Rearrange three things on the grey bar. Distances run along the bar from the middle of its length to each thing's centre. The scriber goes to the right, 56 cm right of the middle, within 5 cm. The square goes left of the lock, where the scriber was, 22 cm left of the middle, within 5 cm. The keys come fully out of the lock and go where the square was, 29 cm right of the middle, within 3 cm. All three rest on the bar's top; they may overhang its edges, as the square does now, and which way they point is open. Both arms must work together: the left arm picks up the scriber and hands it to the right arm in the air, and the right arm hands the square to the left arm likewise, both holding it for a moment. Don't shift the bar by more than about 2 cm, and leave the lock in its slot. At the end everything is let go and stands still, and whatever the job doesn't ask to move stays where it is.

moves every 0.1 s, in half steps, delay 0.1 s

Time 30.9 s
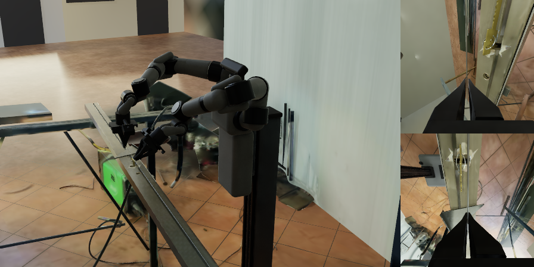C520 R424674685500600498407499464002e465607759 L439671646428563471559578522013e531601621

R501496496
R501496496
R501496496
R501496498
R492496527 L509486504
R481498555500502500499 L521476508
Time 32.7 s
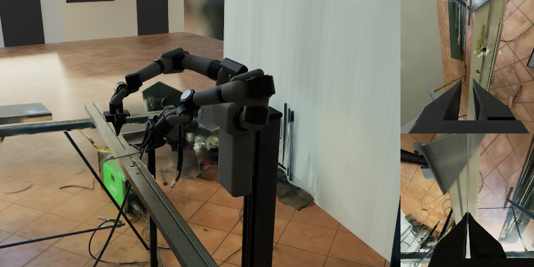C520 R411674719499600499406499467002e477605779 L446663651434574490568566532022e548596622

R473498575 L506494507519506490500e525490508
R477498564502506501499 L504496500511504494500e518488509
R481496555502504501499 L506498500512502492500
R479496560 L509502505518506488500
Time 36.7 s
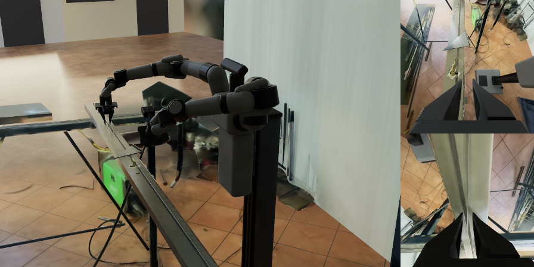C520 R388685787500600501403500475019e477615788 L451662659474571565593500537022e550603616

R499496502
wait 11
R512464475496498499508
R523430451491498495508
R530436432485494494505
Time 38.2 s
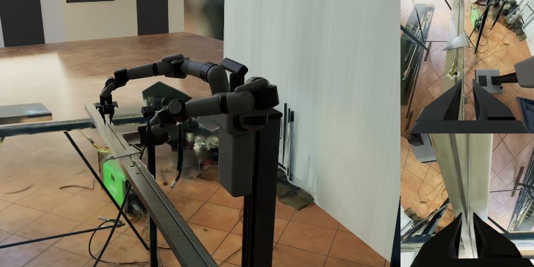C520 R389682784501600500403501474024e478614789 L451662659475571565593500536022e550603616

R532464435481494495500
R540494441480494490500
R546504443484494487500
R543498439481492488500
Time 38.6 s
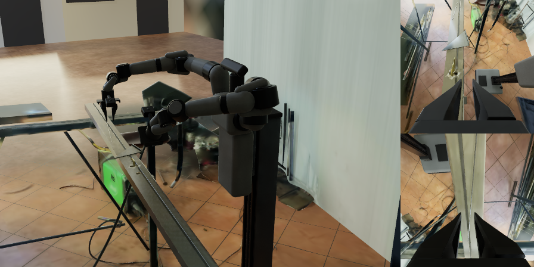C520 R395676770505599488405500469026e482611790 L451662659475571565593500536022e550603616

R540492436480492490500
R539494438480492490500
R542496437480492490500
R540496436480492490500
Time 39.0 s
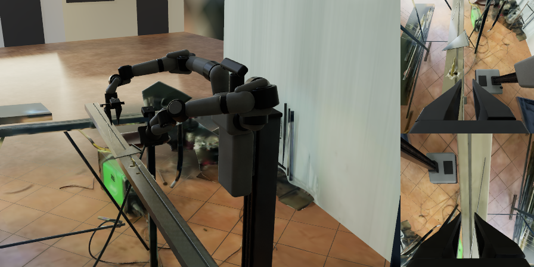C520 R403676757512596475407502464026e484610791 L451662659475571565593500536022e550603616

R539496438480492490500
R536496435480492490500
R538496435480490490500
R538498435479490492500
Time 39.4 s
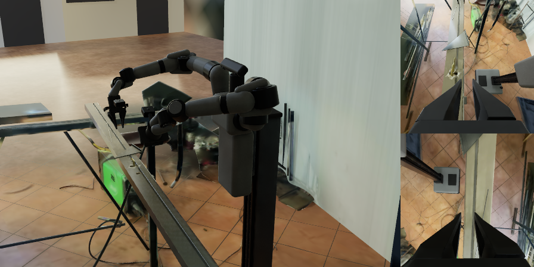C520 R410676744520591463409503458026e485610791 L451662659475571565593500536022e550603616

R539498433479492492500
R540500436480492490500
R540500436480492490500
R541500434480490490500
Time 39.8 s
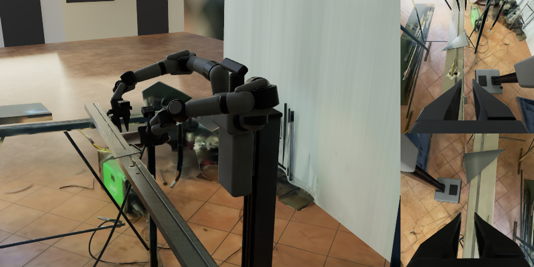C520 R418675731527584453412502453026e485611792 L451662659475571565593500536022e550603616

R539500438480490490500
R525500458488494493500
R521500467490496494500
R519498467490496494500
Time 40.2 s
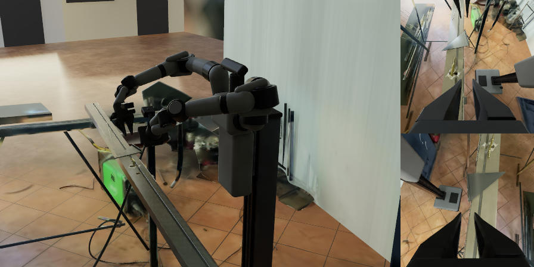C520 R423675722533577446414501449026e484612791 L451662659475571566593500536022e550603616

R522500466490494494500
R518502470491496495500
R516500476493496495500
R514500482493498497500
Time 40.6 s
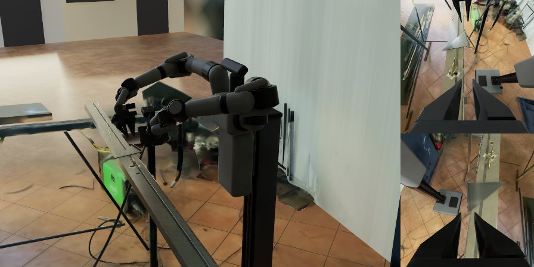C520 R426675716536573442415500447026e483612791 L451662659475571566593500536022e550603616

R513498484493496497500
R512500485495498496500
R510498485495498496500
R511498483495498496500
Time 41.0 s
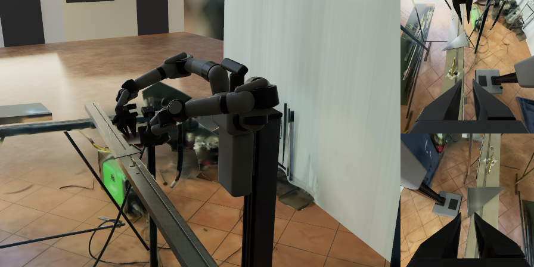C520 R428675714538571440416499446026e482613791 L451662659475571566593500536022e550603616

R509500488
R507500494
R503500497
R503500497
